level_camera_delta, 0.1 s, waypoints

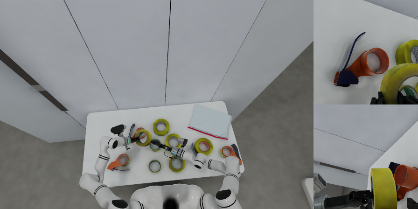R -34 1236 318, -86 25 44, 35 92 17, 61. L -166 1262 345, 32 90 29, 91 -38 18, 21. Camera 1397, -1 90 45, 100 2 0

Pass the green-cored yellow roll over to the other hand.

R467507516500500500501 L500501500500500500479
